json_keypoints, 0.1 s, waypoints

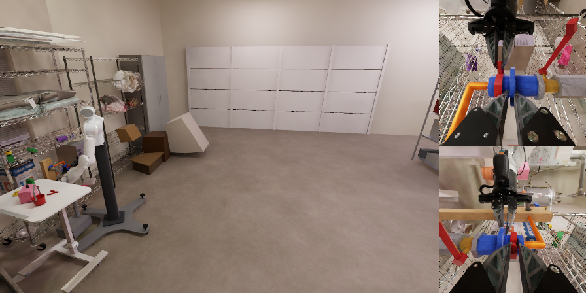R 323 -117 -41, 75 66 0, 0 0 100, 13. L 365 -65 -67, 28 -96 0, 0 0 -100, 11. Camera -412 2536 1026, -32 -88 -35, -94 35 0
{"right": {"points": [233.4, -196.3, -41.3, 323.3, -116.7, -57.6, 323.4, -116.9, -25.1]}, "left": {"points": [330.7, 50.0, -67.6, 364.6, -65.2, -82.8, 364.6, -65.1, -52.1]}}

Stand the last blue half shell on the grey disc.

{"right": {"points": [233.6, -197.0, -40.7, 323.1, -117.1, -51.3, 323.2, -117.1, -31.3]}, "left": {"points": [329.0, 48.5, -67.1, 364.2, -66.2, -86.9, 364.2, -66.2, -47.1]}}
